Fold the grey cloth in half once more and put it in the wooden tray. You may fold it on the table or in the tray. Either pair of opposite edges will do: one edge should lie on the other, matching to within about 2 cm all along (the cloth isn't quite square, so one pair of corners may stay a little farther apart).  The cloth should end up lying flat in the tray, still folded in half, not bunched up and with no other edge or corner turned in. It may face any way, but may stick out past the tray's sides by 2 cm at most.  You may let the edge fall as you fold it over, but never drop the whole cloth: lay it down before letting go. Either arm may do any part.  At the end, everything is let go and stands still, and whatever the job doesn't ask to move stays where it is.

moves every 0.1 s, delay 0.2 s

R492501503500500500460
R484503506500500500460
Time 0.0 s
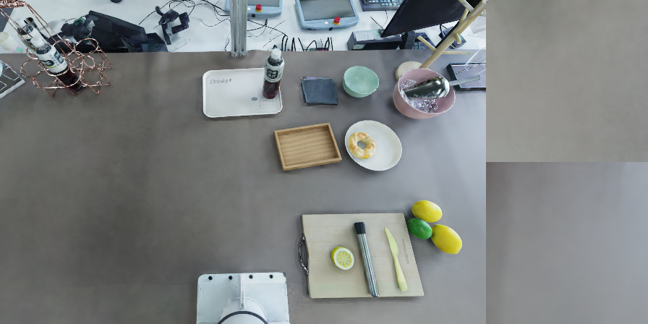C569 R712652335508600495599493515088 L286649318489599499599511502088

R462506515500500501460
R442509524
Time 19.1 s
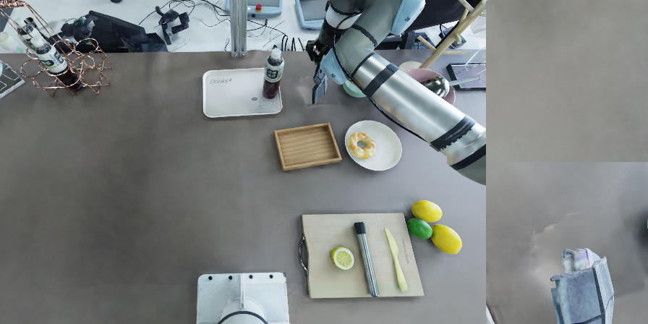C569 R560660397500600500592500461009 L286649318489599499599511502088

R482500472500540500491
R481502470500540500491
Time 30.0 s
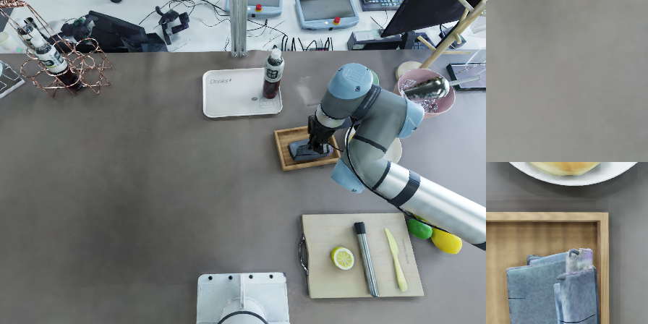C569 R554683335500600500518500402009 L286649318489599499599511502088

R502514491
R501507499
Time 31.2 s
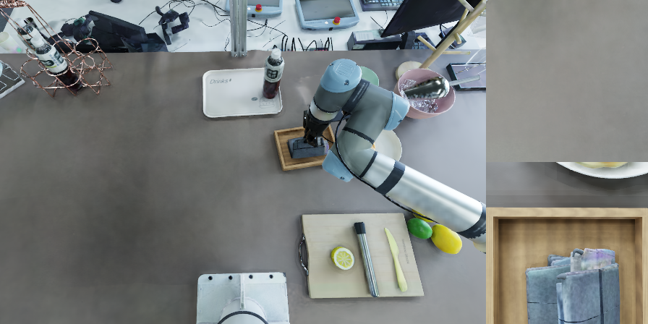C569 R551688348500600500518500402009 L286649318489599499599511502088

R499518517
R500516512
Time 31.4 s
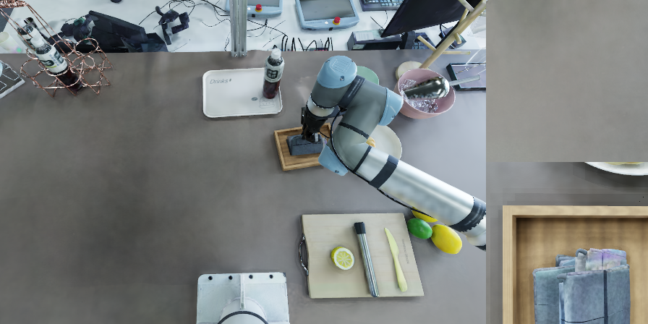C569 R551690351500600500518500402009 L286649318489599499599511502088

R500511508
R500507505
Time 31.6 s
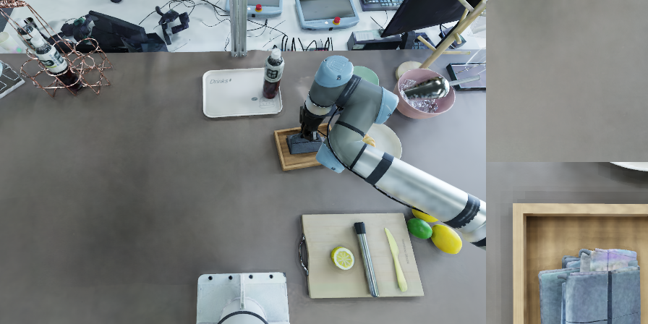C569 R551692353500600500518500402009 L286649318489599499599511502088

R500504503
R501502502
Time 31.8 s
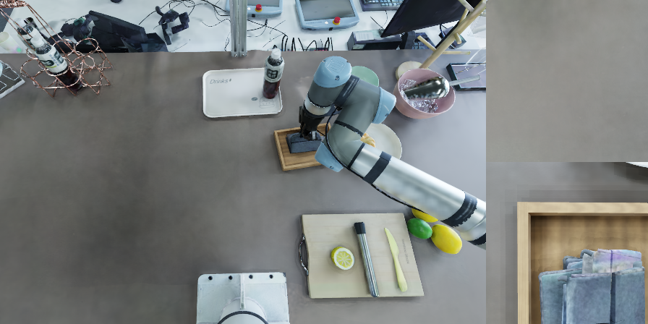C569 R551694354500600500518500402009 L286649318489599499599511502088

hold
hold
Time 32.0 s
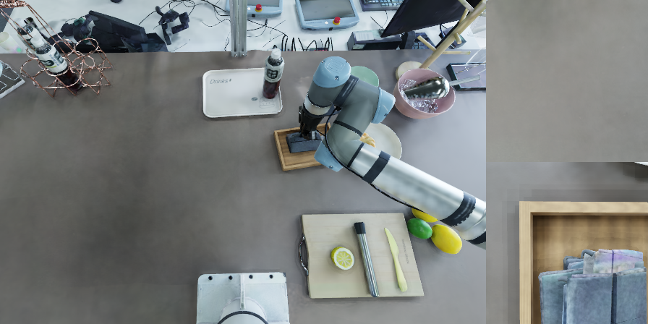C569 R551694354500600500518500402009 L286649318489599499599511502088

hold
hold
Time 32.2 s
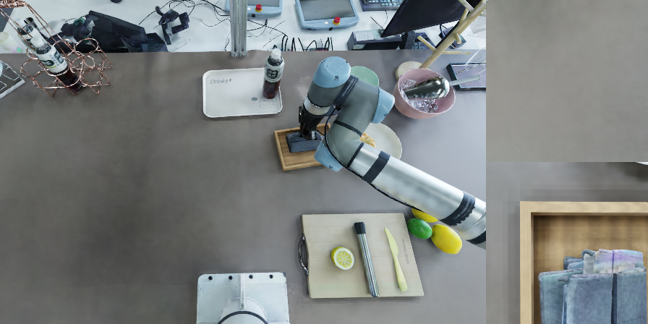C569 R551694354500600500518500402009 L286649318489599499599511502088

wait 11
R500500501501500500514
R499500502501500500514
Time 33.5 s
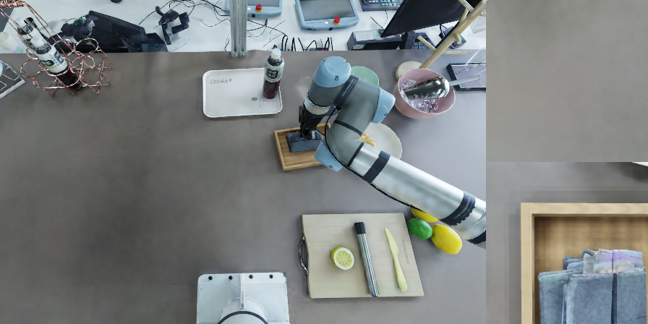C569 R551694354500600500518500402009 L286649318489599499599511502088

R499498504501500500514
R499496506501500500514
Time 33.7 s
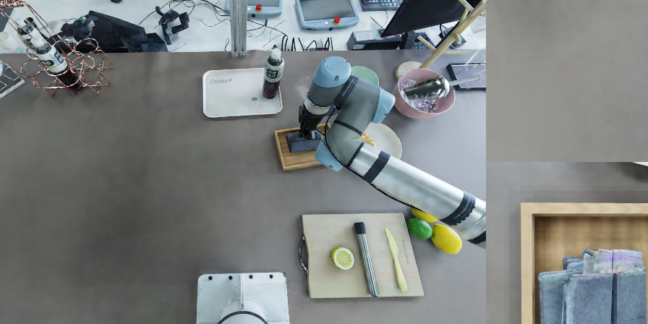C569 R551694354500600500518500402013 L286649318489599499599511502088

R499488506500500500508
R499479507
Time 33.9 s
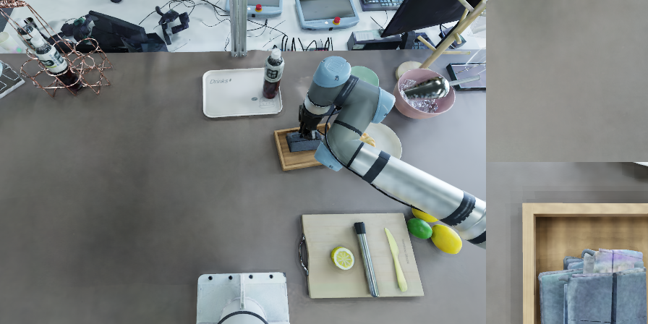C569 R551694355500600500518500402023 L286649318489599499599511502088

R499466505
R498454503
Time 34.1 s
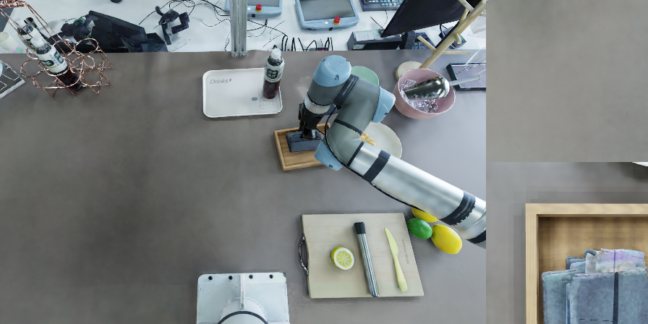C569 R551692355500600500518500402023 L286649318489599499599511502088

R491447498
R484444493
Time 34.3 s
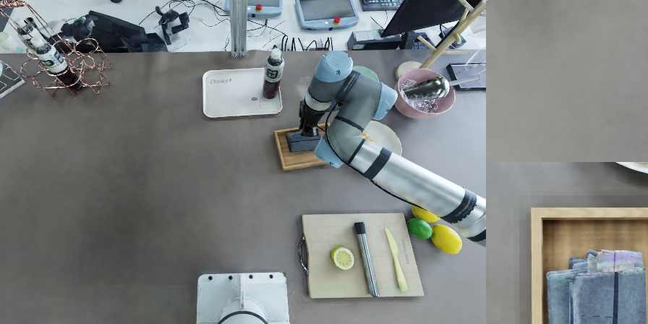C569 R551688356500600500518500402023 L286649318489599499599511502088

R473447487
R465452483
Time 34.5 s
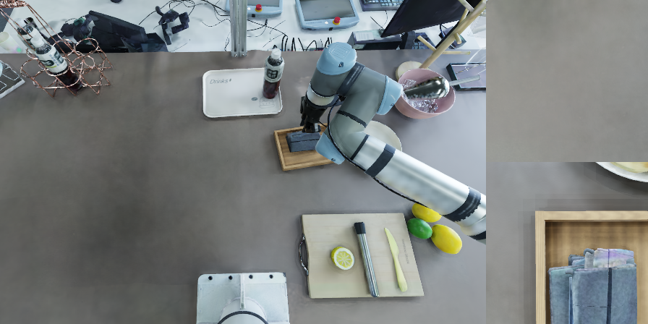C569 R549680355500600500518500402023 L286649318489599499599511502088

R461458481
R459464480
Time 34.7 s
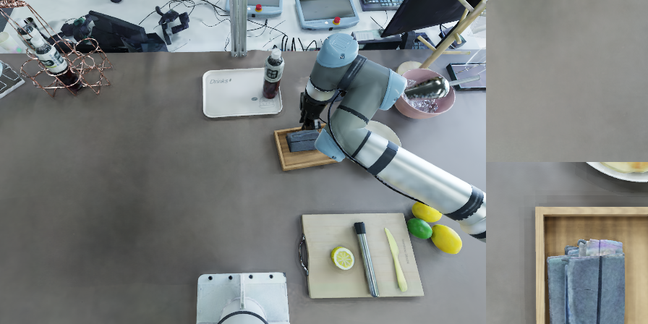C569 R546674354500600500518500402023 L286649318489599499599511502088

R465473482
R472479485
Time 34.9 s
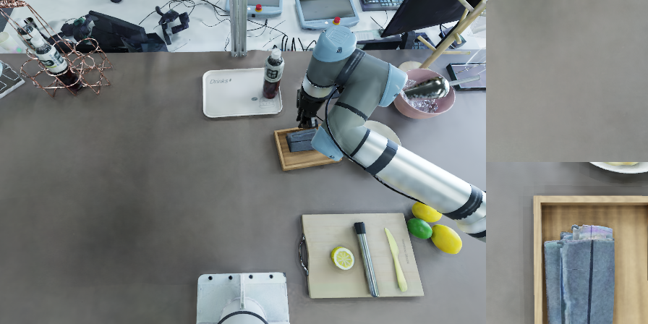C569 R542670352500600500518500402023 L286649318489599499599511502088

R481487490
R488492493
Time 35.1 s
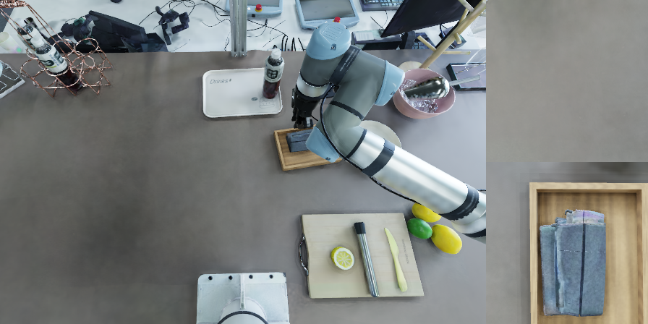C569 R538667349500600500518500402023 L286649318489599499599511502088

R493496496
R496498498
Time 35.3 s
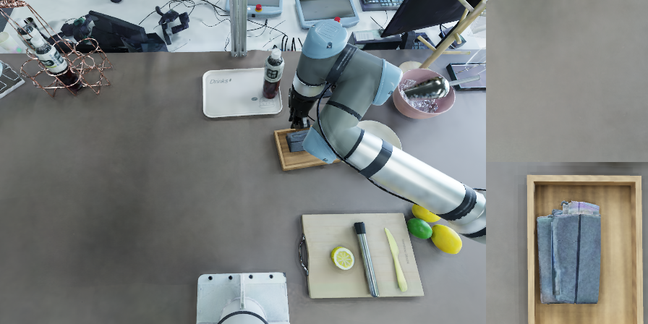C569 R536665348500600500518500402023 L286649318489599499599511502088

R497499498
R498500499
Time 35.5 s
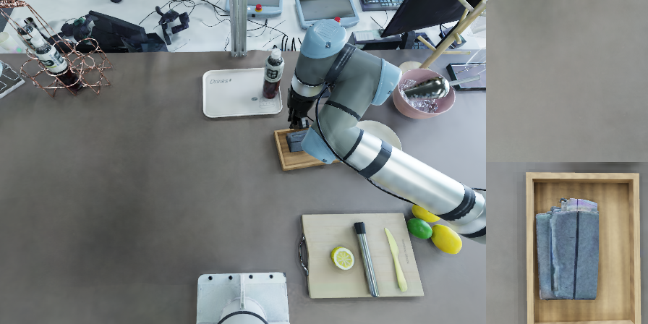C569 R536665348500600500518500402023 L286649318489599499599511502088

R498500499
hold
hold
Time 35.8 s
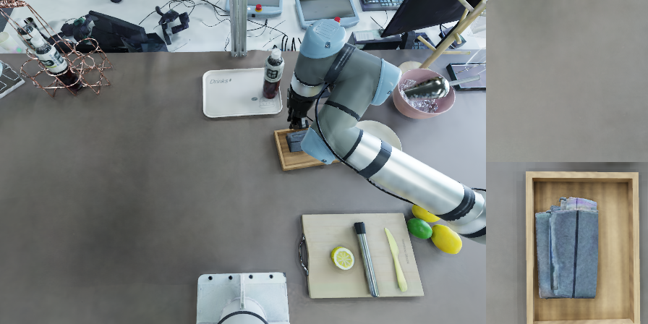C569 R535665348500600500518500402023 L286649318489599499599511502088

hold
hold
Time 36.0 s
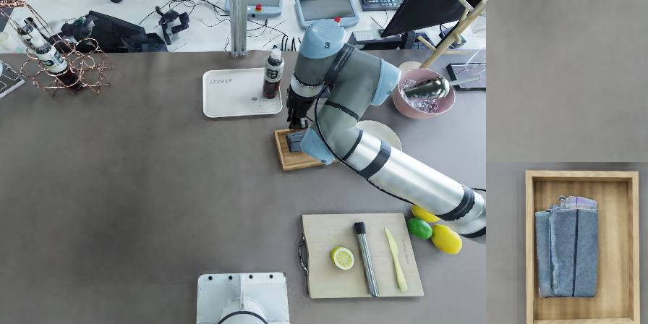C569 R535665348500600500518500402023 L286649318489599499599511502088

hold
hold
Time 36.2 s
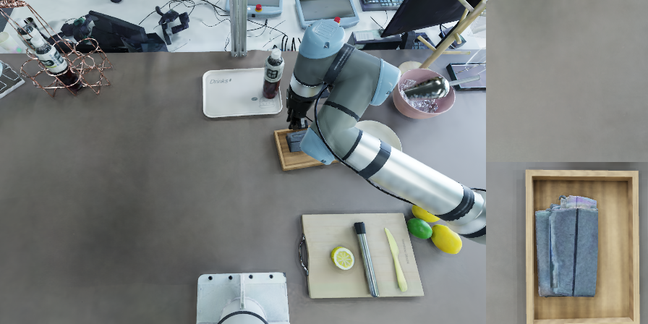C569 R535665348500600500518500402023 L286649318489599499599511502088

hold
hold
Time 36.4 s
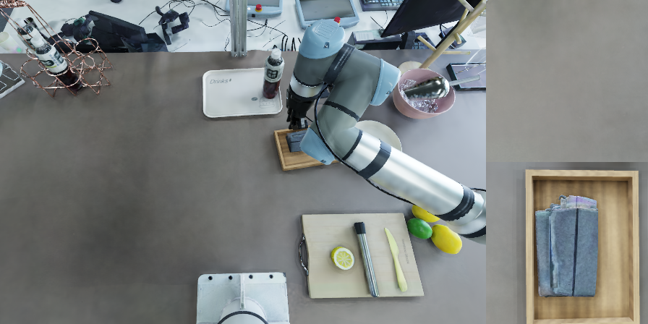C569 R535665348500600500518500402023 L286649318489599499599511502088

hold
hold
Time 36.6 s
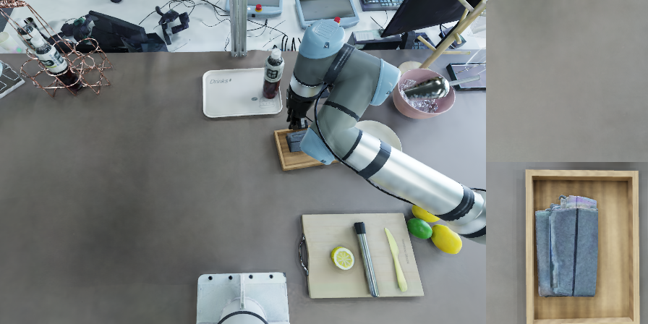C569 R535665348500600500518500402023 L286649318489599499599511502088

hold
hold
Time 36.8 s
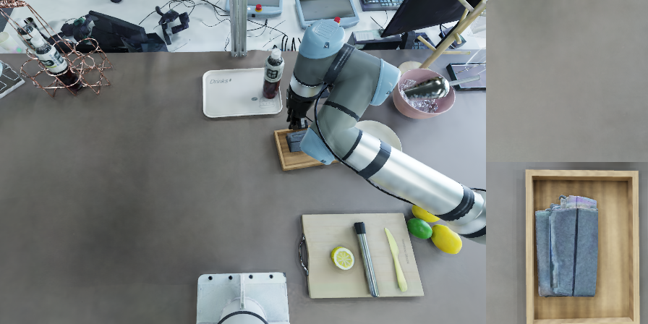C569 R535665348500600500518500402023 L286649318489599499599511502088

hold
hold
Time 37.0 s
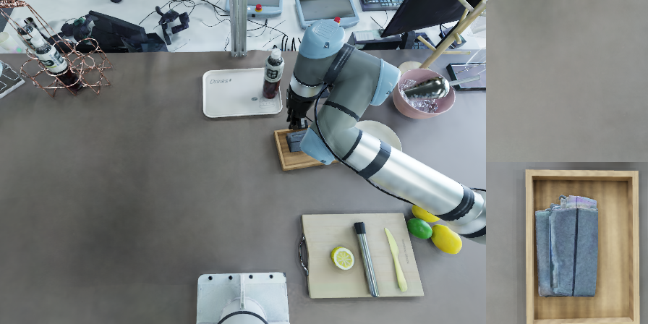C569 R535665348500600500518500402023 L286649318489599499599511502088

hold
hold
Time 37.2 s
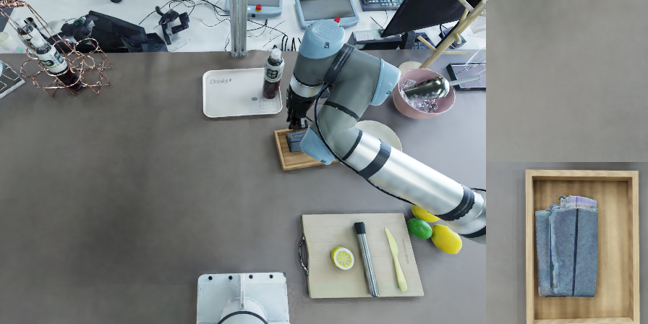C569 R535665348500600500518500402023 L286649318489599499599511502088

done
